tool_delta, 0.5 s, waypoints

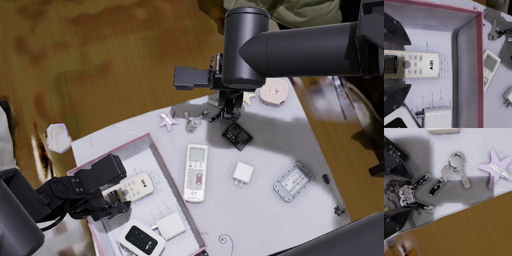R 87 890 334, 0 100 0, 7 0 100, 46. L -163 838 113, 36 91 19, 46 0 -89, 64. Camera 905, 0 95 30, 100 0 0

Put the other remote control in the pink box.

R500499490500500500504 L560504486502495489501
